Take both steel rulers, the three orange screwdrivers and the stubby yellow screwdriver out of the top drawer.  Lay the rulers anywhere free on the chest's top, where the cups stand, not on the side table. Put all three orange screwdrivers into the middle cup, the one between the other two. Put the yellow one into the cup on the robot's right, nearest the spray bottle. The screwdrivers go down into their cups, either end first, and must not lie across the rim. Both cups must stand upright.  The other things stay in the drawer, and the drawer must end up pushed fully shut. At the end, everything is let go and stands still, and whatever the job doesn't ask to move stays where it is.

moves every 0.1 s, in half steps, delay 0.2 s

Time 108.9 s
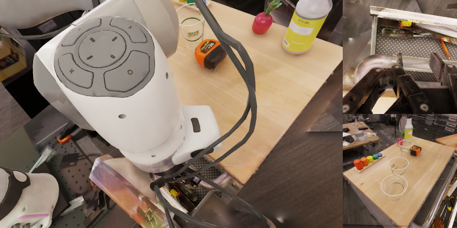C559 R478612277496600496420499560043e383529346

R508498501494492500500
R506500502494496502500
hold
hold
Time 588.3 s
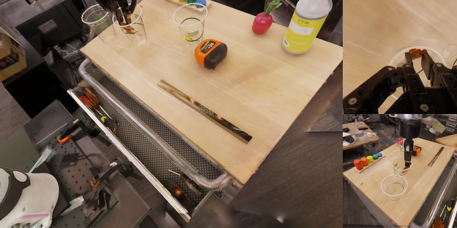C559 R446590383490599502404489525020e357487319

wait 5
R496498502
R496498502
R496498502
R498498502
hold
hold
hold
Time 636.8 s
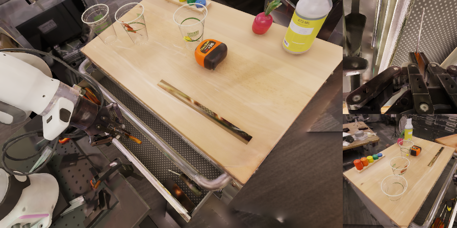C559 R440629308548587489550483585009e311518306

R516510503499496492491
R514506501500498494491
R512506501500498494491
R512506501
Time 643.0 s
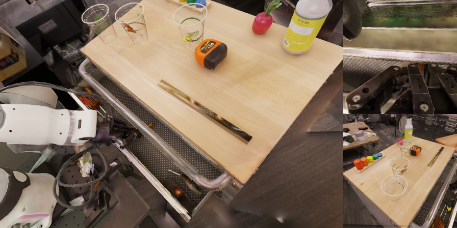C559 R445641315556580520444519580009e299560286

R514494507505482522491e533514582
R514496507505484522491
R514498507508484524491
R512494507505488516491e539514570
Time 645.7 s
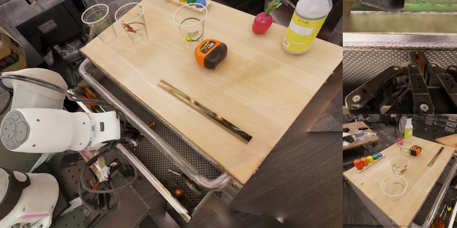C559 R448642315536588530431504572009e308562307

R500504502500498502491
R500506500
R500508500502496506491e527470550
R502508498502496506491e536458566
R504506498502496504491
R502504504
R499502508
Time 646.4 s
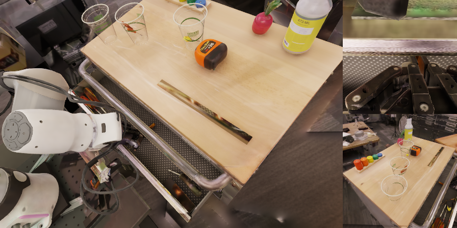C559 R447643315534589530430503571009e309561309

R495502510
R495502512
R497500508
R498500504
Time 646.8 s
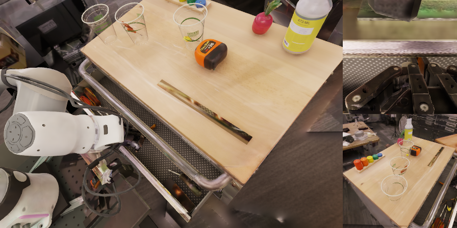C559 R448644314533589531430502571009e311559313

R502500502
hold
hold
hold
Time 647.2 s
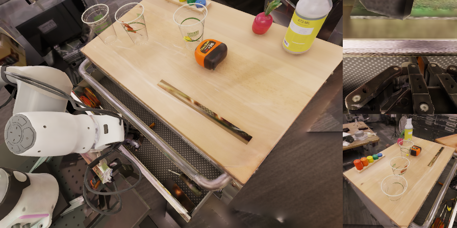C559 R447644315532589532429500570009e312556315

R502500498
R500500496
R500500496e516460525
R498500494e522444535
R494502496
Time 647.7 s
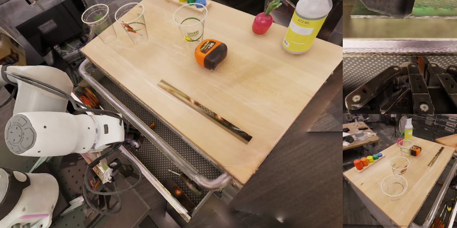C559 R447644315533589532429501570009e313555316

R494500498
R492500499e535428542
R492500499e535430538
R492500499
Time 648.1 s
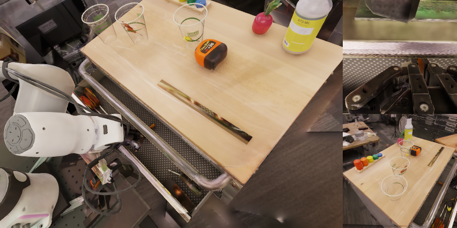C559 R447644315533589531429502570009e315550319

R492500499
R492502499e528448524
R492502497e525452520
R492500499
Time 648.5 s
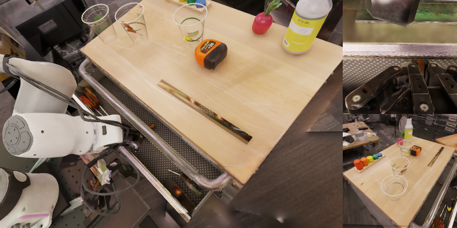C559 R447644314533589532429502570009e318543323

R492502499
R494502498
R494502498
R494502496
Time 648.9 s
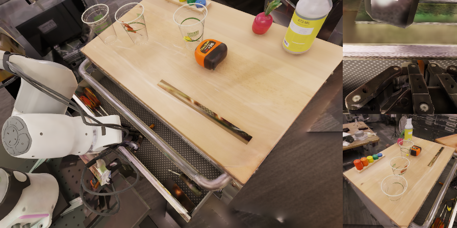C559 R447643314534589532429502570009e321539325

R494502496
R494502496
R494502496
R496502496
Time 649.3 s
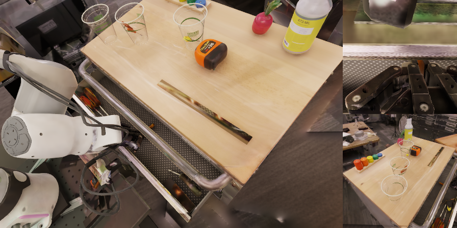C559 R446643314534589532429501570009e321538325

R496502496
R496502496
R496502496
R496502496
R496502496
R496502496
R498504496
R498504498e515482511
R498504498e521476515
R500504498
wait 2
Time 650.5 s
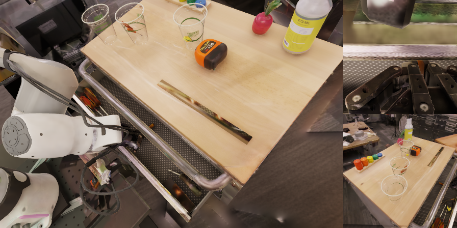C559 R446644314533589532429501570009e322536326

Re512486507
Re508490505
hold
hold
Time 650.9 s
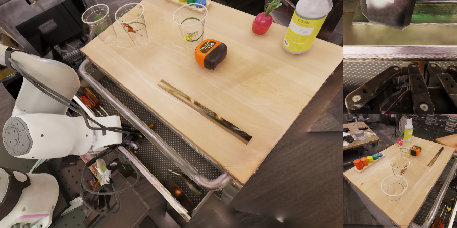C559 R446644315533589532429501570009e324534328

hold
hold
hold
hold
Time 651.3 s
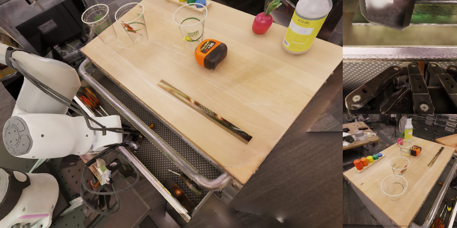C559 R446644315533589532429501570009e325533328

hold
R500500500
hold
hold
Re508490505
Re508490505
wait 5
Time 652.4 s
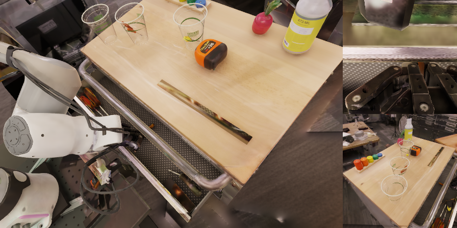C559 R446644315533589532429501570009e326532329

hold
hold
R500500500500500500514
hold
hold
